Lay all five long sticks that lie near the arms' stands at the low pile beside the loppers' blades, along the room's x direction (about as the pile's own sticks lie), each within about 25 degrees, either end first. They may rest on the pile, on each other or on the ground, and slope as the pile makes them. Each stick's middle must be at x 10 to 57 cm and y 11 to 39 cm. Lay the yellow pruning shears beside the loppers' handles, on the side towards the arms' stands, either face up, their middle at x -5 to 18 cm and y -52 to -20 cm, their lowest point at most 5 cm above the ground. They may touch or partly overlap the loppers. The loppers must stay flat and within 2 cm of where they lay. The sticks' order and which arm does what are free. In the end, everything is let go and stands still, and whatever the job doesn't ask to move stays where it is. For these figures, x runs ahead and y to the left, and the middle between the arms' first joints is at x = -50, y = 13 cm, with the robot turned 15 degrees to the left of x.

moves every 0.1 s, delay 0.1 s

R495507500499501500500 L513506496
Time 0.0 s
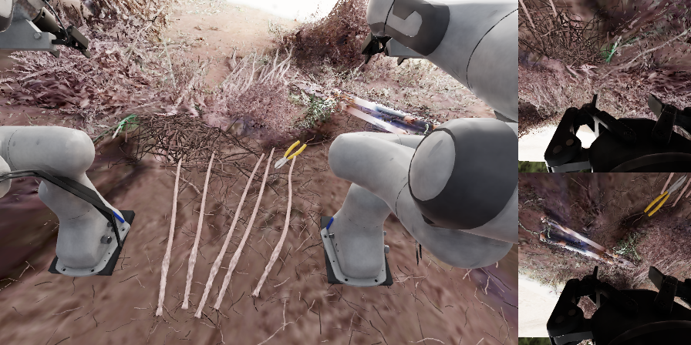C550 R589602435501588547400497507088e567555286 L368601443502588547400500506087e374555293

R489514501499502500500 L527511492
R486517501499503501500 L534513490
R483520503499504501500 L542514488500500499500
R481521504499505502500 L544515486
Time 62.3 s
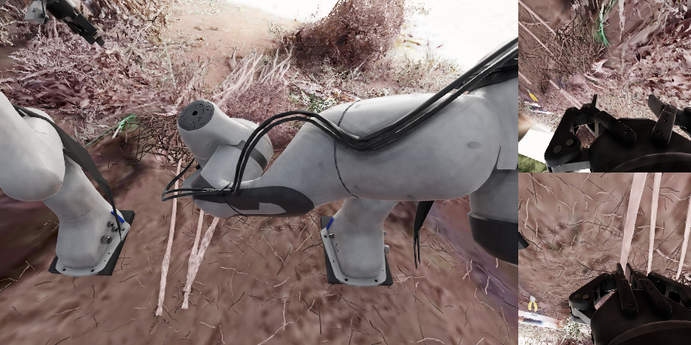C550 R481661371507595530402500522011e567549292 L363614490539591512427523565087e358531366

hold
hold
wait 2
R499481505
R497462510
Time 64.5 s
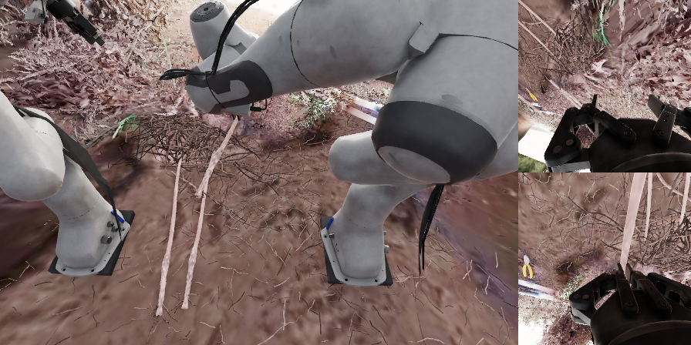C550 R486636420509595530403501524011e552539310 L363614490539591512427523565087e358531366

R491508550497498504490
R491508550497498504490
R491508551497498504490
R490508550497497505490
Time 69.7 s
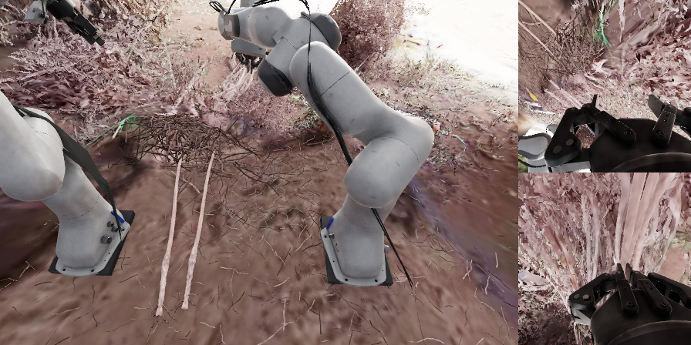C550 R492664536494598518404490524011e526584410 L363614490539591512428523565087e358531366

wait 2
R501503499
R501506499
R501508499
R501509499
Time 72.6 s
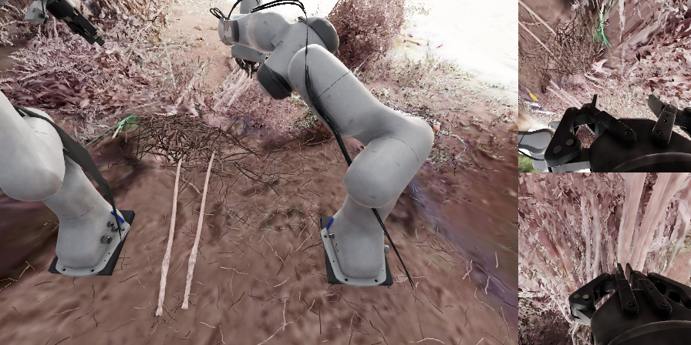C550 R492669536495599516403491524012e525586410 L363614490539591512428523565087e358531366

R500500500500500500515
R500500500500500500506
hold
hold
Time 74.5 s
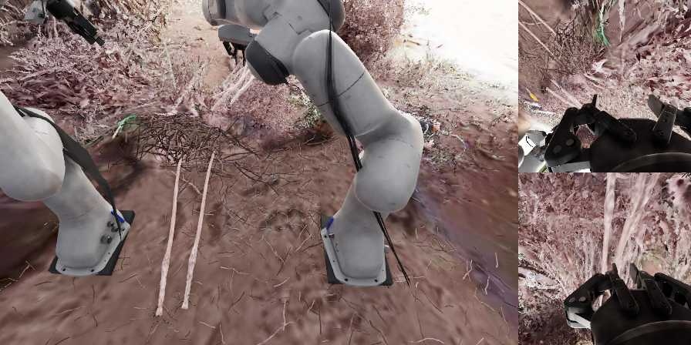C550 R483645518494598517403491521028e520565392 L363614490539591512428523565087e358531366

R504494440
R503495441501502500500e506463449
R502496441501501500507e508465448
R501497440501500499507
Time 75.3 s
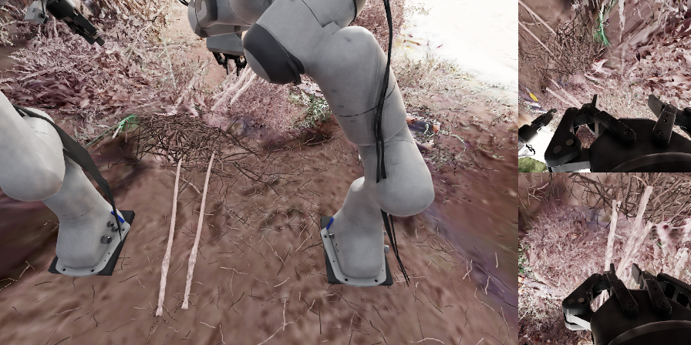C550 R477639489497598518402493518036e520549367 L363614490539591512427523565087e358531366

R501505441501500501506
R501507441501499501506
R501509442501499501500e527478465
R500512442500499501500e525481467
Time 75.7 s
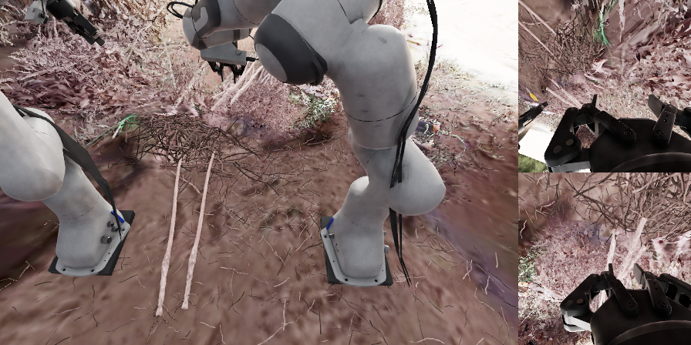C550 R474638473497598521401494515041e526542355 L363614490539591512427523565087e358531366

R500515444500498500500
R501516446
R501518447501499499500
R501520448501498499500
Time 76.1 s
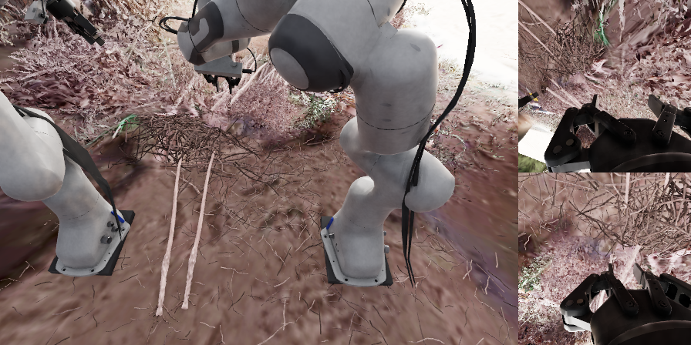C550 R471640458497598522401495512041e530539345 L363614490539591512427523565087e358531366

R501521450
R501523450502498500500
R502525452502499499500
R503525454502499499500
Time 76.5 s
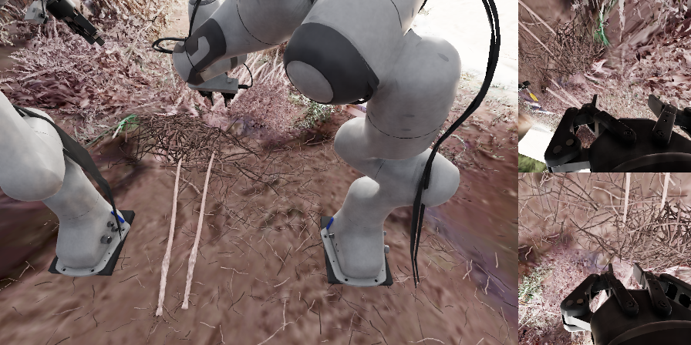C550 R468644444497597523400495508041e533538337 L363614490539591512427523565087e358531366

R504527455502499499500
R504527457503499499500
R504527459503500499500
R504528459503500499500
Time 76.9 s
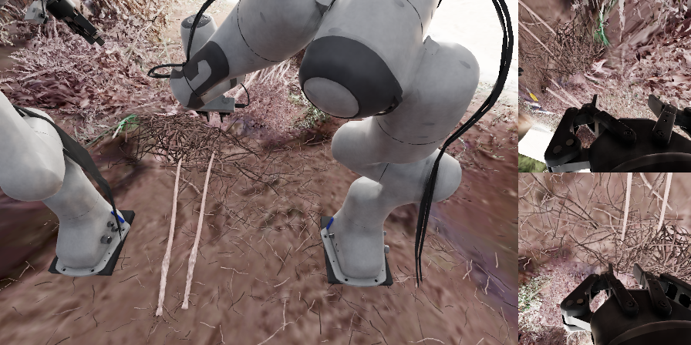C550 R465649431497597524400496504041e535538331 L363614490539591512427523565087e358531366

R504529460504500499500
R504529461504500499500
R503530461504500499500
R503531461503500499500
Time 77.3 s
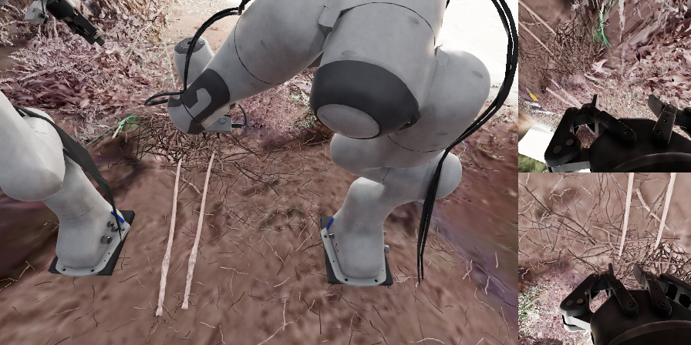C550 R463656419498597525400497501041e536539325 L363614490539591512427523565087e358531366

R503530462503500499500
R503530462503501499500e499511474
R503529462503501499500
R503528463504501499500
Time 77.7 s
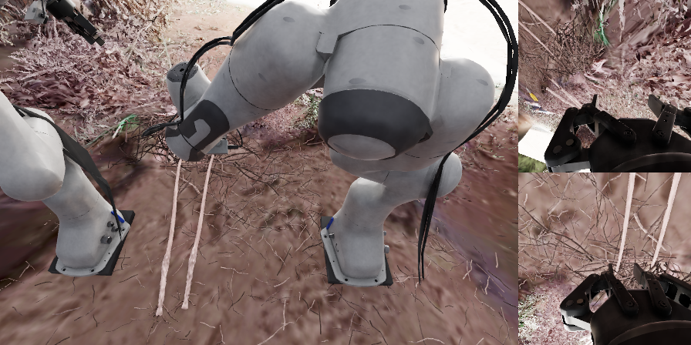C550 R460664405499596526400499498041e535542319 L363614490539591512427523565087e358531366

R503528464504501500500
R503528464504501500500
R504527465504501500500
R504527465503501500500
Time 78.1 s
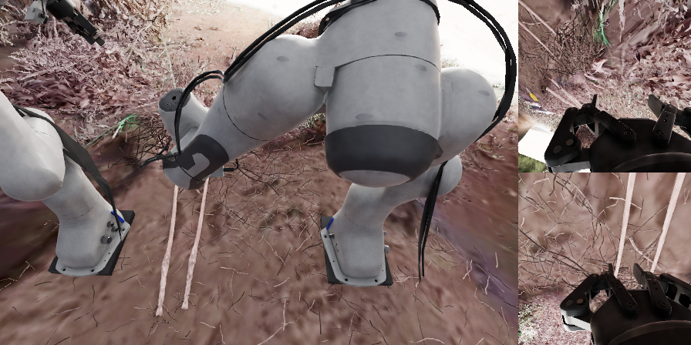C550 R457671393499596528400500496041e535545313 L363614490539591512427523565087e358531366

R503527466503502500500
R503525468503502501500
R504518479503502501500
R503514483502502501500
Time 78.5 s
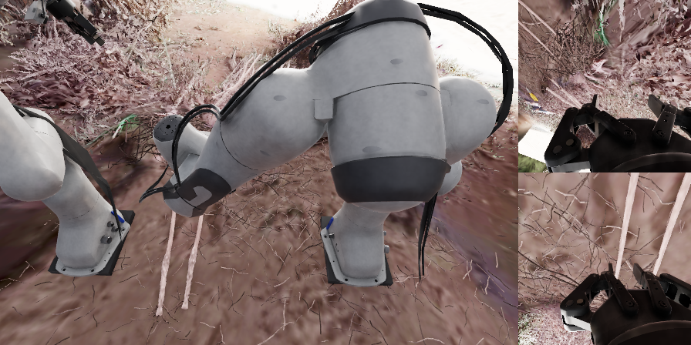C550 R456679381500596528400501495041e534548308 L363614490539591512427523565087e358531366

R503512486502503501500
R502511487502503502500
R502510488502503502500
R502509491502502501500
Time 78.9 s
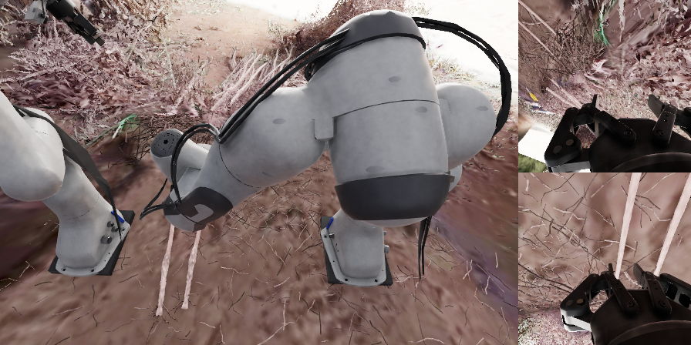C550 R455683374500596529400501495041e534551305 L363614490539591512427523565087e358531366

R503507493502502501500
R503506495502502501500
R504506495501503502500
R504506495501503502500
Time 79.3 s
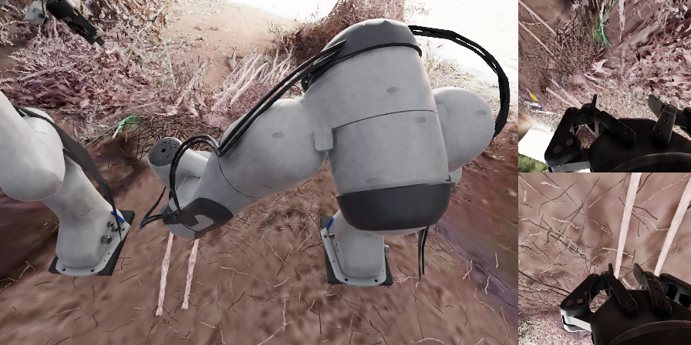C550 R454685371500596529400501495041e533552303 L363614490539591512427523565087e358531366

R504506496501503502500
R504504498502502501500
R504503501502502501500
R505502503502502501500
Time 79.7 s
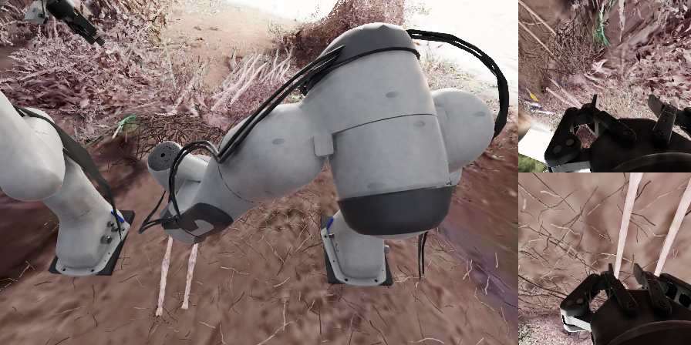C550 R454686369500596529400501495041e533552303 L363614490539591512427523565087e358531366

R506501503502503501500
R506501503501503501500
R506501503501502501500
R506501502
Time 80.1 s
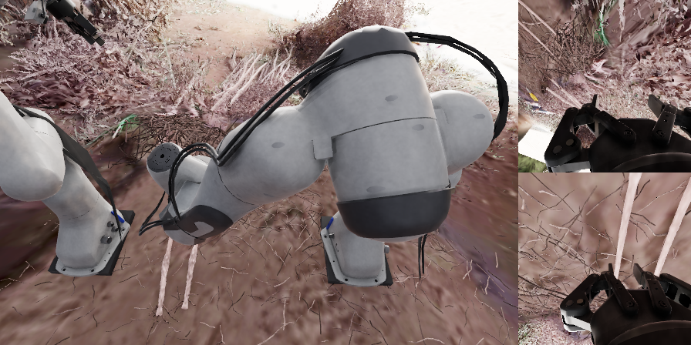C550 R454686369500596530400501495041e533553302 L363614490539591512427523565087e358531366

R506501502
R505500501
R504500501
R502499500
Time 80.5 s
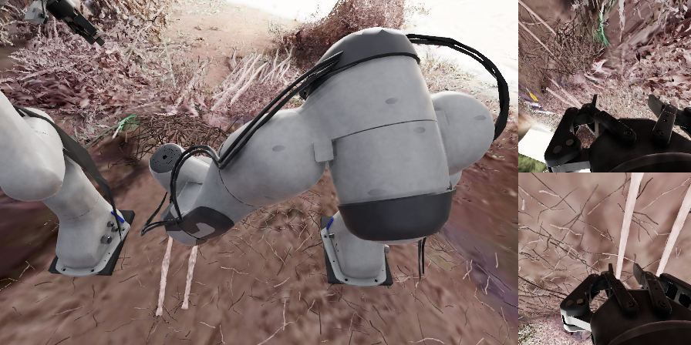C550 R455687369500595530400501497041e533553302 L363614490539591512427523565087e358531366

hold
hold
hold
hold
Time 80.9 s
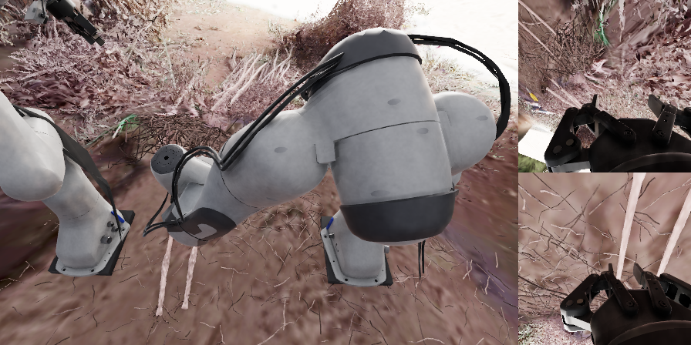C550 R455687369499595531400500497041e534553301 L363614490539591512427523565087e358531366

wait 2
R499506500500501500500
R498512500
R498519500
R498524502500502500500
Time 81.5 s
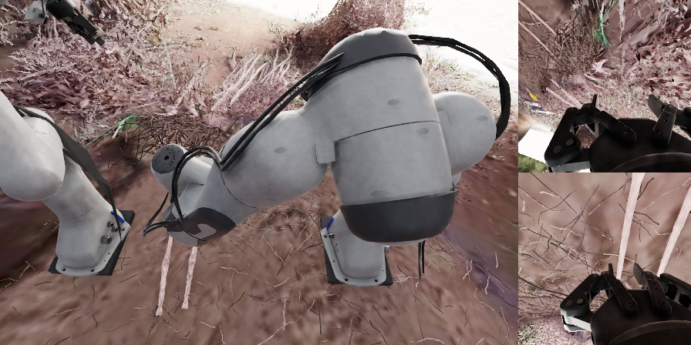C550 R455688369499595530400500497041e533553301 L363614490539591512427523565087e358531366

R497523504
R496519504
R493513503
R492509502
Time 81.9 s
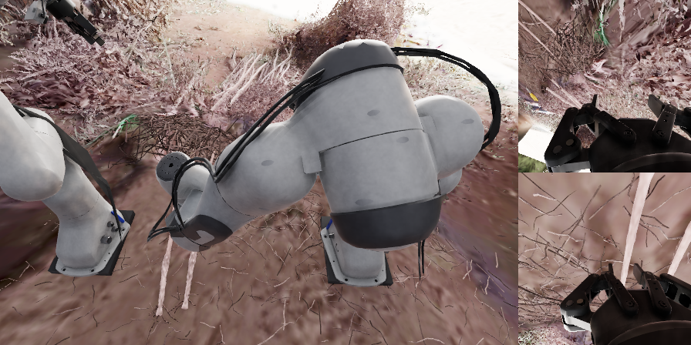C550 R457693369500595531400500499041e531556301 L363614490539591512427523565087e358531366

R492506501
R492505501
R493505501500499500460
R493505501500499500460
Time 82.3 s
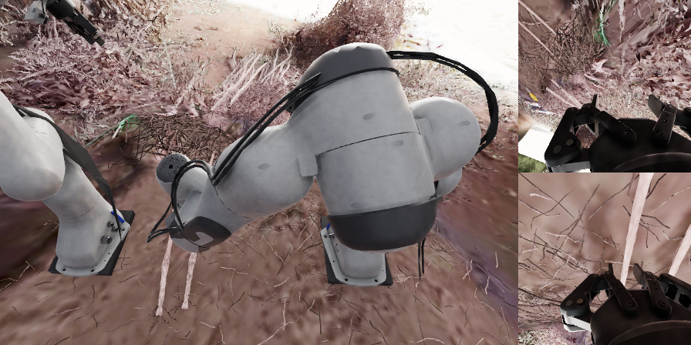C550 R456693369500595531400500499040e530556301 L363614490539591512427523565087e358531366

R494504501500499500462
R496503501500499500472
R498501501500499500481
R499501500500499499490
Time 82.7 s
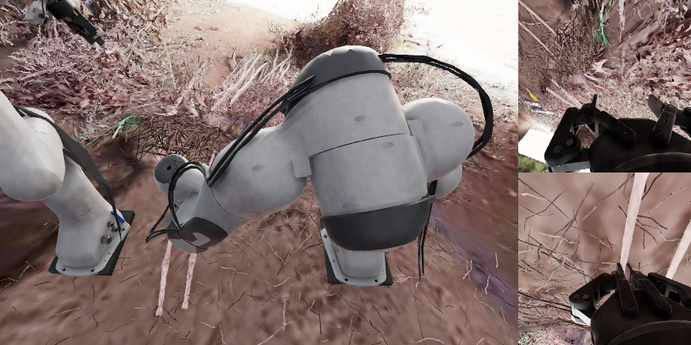C550 R455694370499595531400500499011e528557301 L363614490539591512427523565087e358531366

R500501500500499499490
R500501500500500499490
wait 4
R500485493
R500469486
R502452490
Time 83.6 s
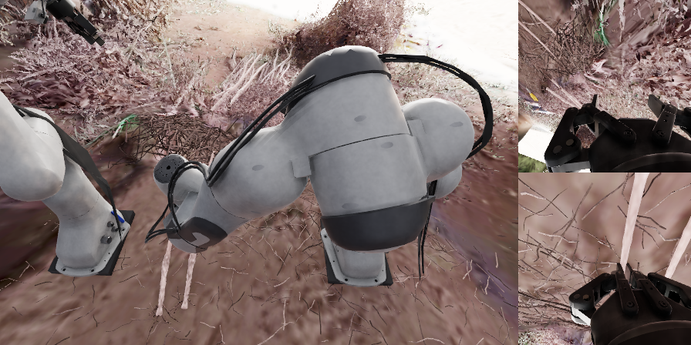C550 R454693370499595531400499499011e529557301 L363614490539591512428523565087e358531366

R505441495
R510438504
R515440511497502499490
R519443516496502498490
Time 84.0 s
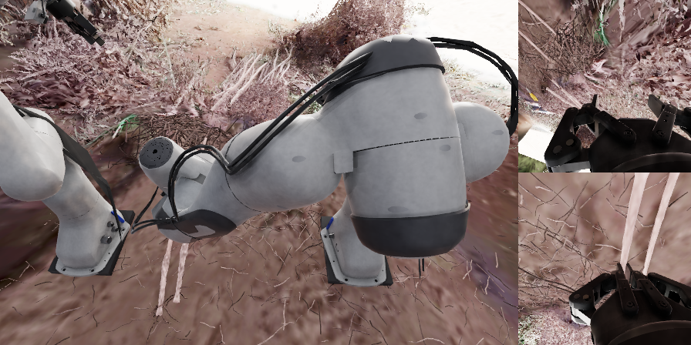C550 R451679370497594534400499497011e537554298 L363614490539591512428523565087e358531366

R522446516496502497490
R521465508495501497490e526480511
R519483500496501497490
R517497495497500497490
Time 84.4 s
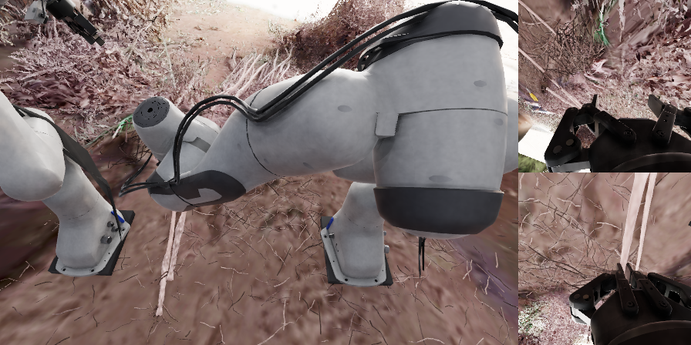C550 R451661377497594533400497499011e545548301 L363614490539591512428523565087e358531366

R516503494498500496490
R516503494498500496490
R515502495498500497490
R512501497
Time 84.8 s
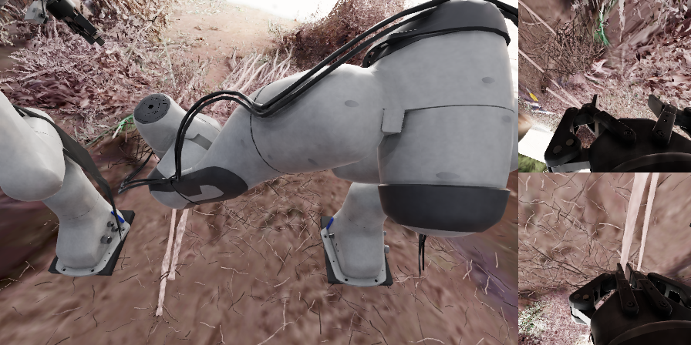C550 R453660376498595532400498499011e546547301 L363614490539591512428523565087e358531366

R508500498
R504500498
hold
hold
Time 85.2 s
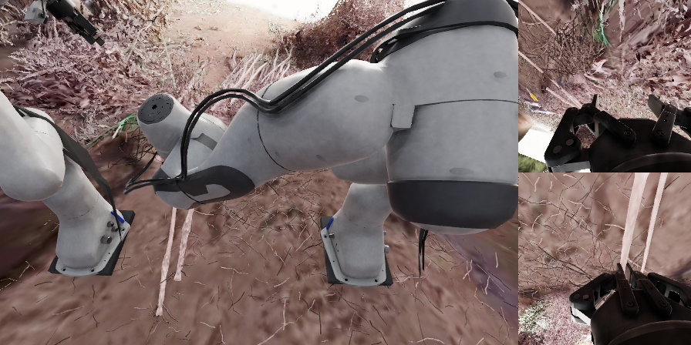C550 R456661376499595531400500498011e548546301 L363614490539591512428523565087e358531366

hold
hold
hold
hold
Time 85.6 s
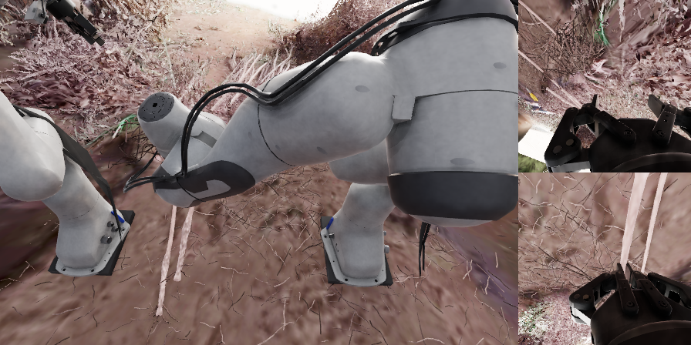C550 R456661376499595530400500498011e548545302 L363614490539591512428523565087e358531366

R501482509
R503465518
R507452530
R508446537
R509454540
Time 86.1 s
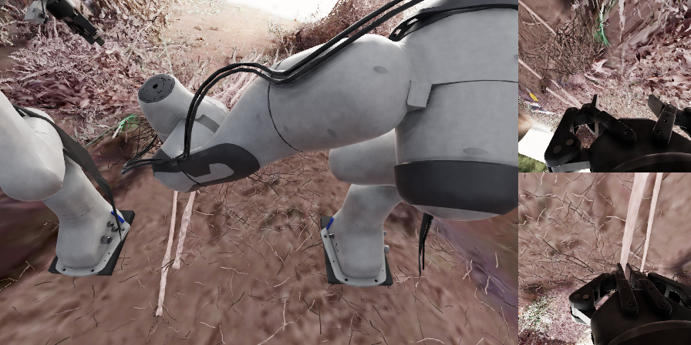C550 R458652382500595530400500500011e551544303 L363614490539591512428523565087e358531366

R509463540
R508471537
R508479538
R507483541
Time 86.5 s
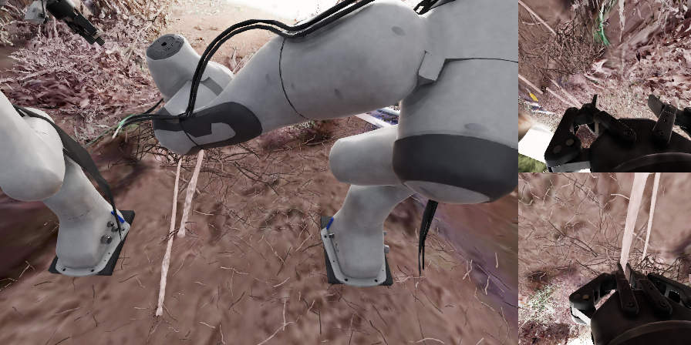C550 R462641394499595531400499501011e552541306 L363614490539591512428523565087e358531366

R507486543
R506490545
R505492547
R503495547
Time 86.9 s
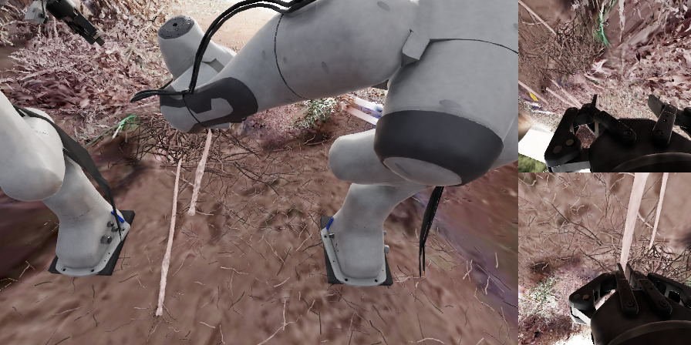C550 R466638407501595531400501501011e550540310 L363614490539591512428523565087e358531366

R502496548
R502497549500498502490
R501498547
R500499548499499502490
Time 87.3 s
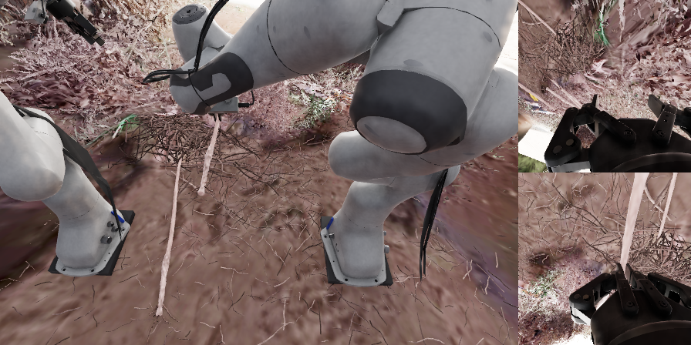C550 R470638419502595530400501502011e547538317 L363614490539591512428523565087e358531366

R500500548499499503490
R499499548499499503490
R499499548499499503490
R499499549499499504490
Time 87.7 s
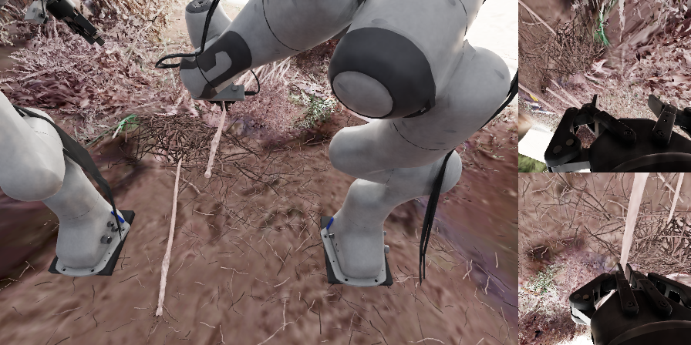C550 R474639433502596529400501505011e544535327 L363614490539591512428523565087e358531366

R498499548499499504490
R499498549499500504490
R499498549499500504490
R499497548499500504490
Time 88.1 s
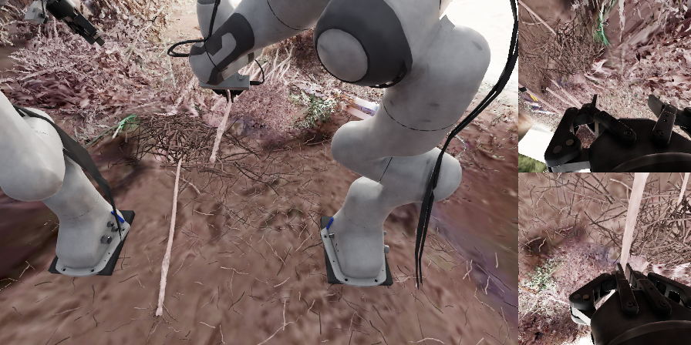C550 R478640448502596527400500508011e542533341 L363614490539591512428523565087e358531366

R500497548499500505490
R500497549499500504490
R501497548499501504490
R502499547498501503490
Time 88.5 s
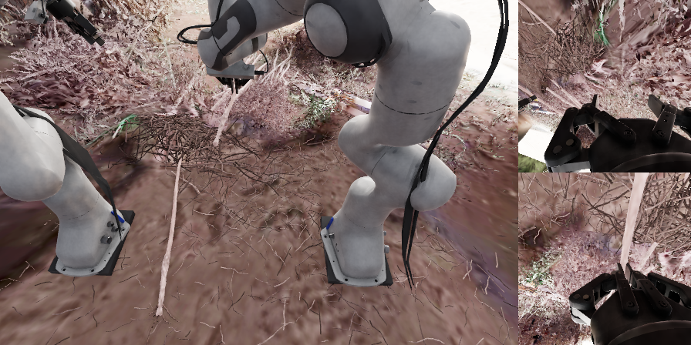C550 R481640463500597525401497511011e541534353 L363614490539591512428523565087e358531366

R503502547498501502490
R504506546498502500490
R505509547498502499490
R505511548498502499490
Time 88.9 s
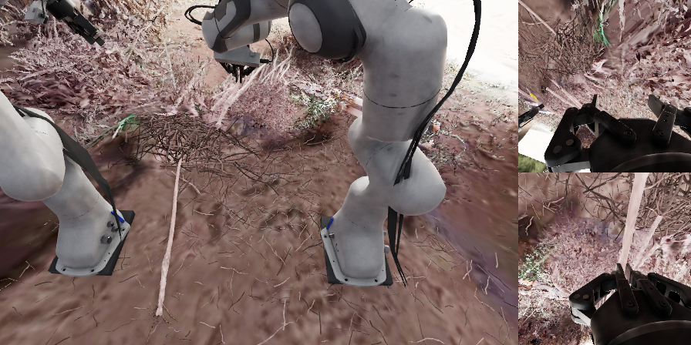C550 R484638475495597523401492514011e538536359 L363614490539591512428523565087e358531366

R504513548498502499490
R504514549497502499490
R504515550497501499490
R504515550497501499490
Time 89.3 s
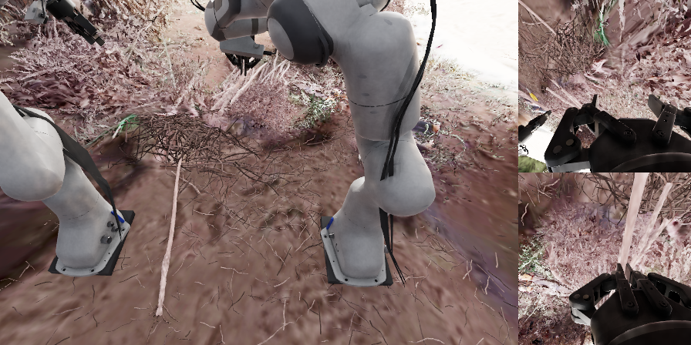C550 R488638488495597522402491519011e531541366 L363614490539591512428523565087e358531366

R504517551497501500490
R503519551497501500490
R503521550496501501490e477543544
R502524550496501501490
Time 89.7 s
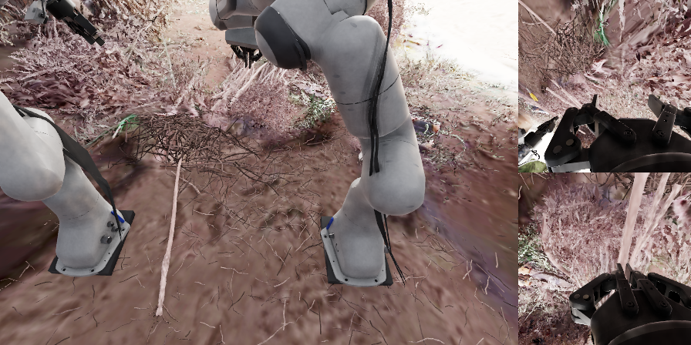C550 R492639503495598520403491523011e526549377 L363614490539591512428523565087e358531366

R502528551497500500490
R501530550497500500490
R501536548497499501490
R501540547497499501490
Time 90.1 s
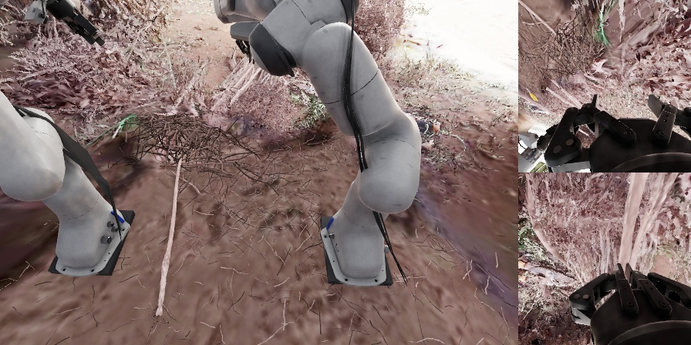C550 R495641515496598519404491526011e523557386 L363614490539591512428523565087e358531366

R501541543497499501490
R498536533497498501490
R495536526497498502490
R493535519497498502490
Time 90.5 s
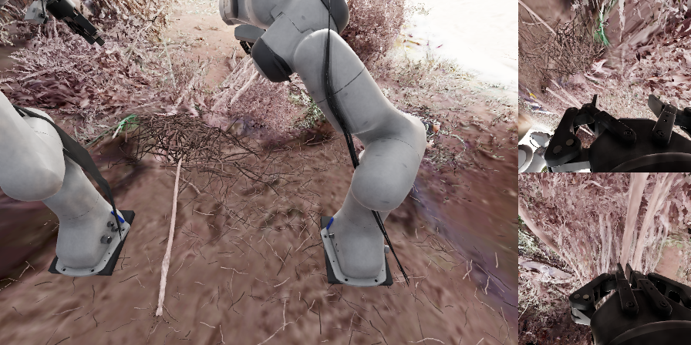C550 R499648527497598518404491528011e523567398 L363614490539591512428523565087e358531366

R493535516497498502490
R494533513498498502490
R494531512498498503490
R494529510498498503490
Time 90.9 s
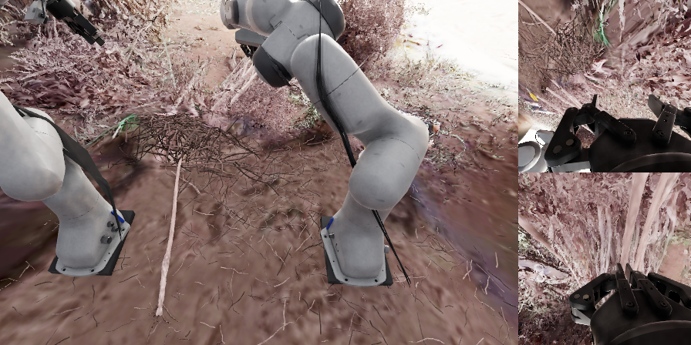C550 R499653531497598518404492528011e524573402 L363614490539591512428523565087e358531366

R495527510498498503490
R495526509498498503490
R495527509498498503490
R495526508498498503490
